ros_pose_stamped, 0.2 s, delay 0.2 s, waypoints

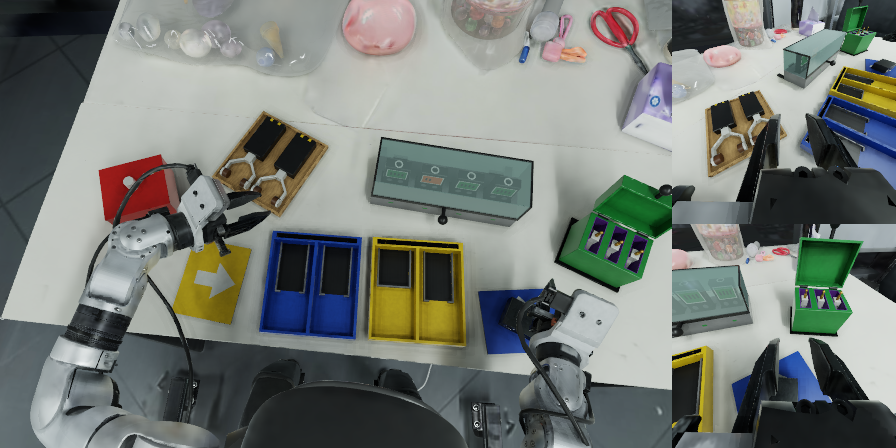R 264 -279 85, 86 -29 -41, -30 -95 4, 31. L 321 166 98, 59 -72 -37, -78 -62 -3, 27. Camera 94 17 692, 34 5 -94, 15 -99 0
right_pose: {position: {x: 0.2644, y: -0.2786, z: 0.0848}, orientation: {x: 0.832, y: -0.116, z: 0.534, w: 0.101}}
right_gripper: {position: 0.0313}
left_pose: {position: {x: 0.3209, y: 0.1657, z: 0.0976}, orientation: {x: 0.740, y: -0.369, z: 0.512, w: 0.232}}
left_gripper: {position: 0.0269}

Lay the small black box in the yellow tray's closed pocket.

right_pose: {position: {x: 0.2162, y: -0.2459, z: 0.0552}, orientation: {x: 0.877, y: -0.138, z: 0.454, w: 0.072}}
right_gripper: {position: 0.0316}
left_pose: {position: {x: 0.3262, y: 0.1920, z: 0.1187}, orientation: {x: 0.769, y: -0.265, z: 0.551, w: 0.187}}
left_gripper: {position: 0.0275}
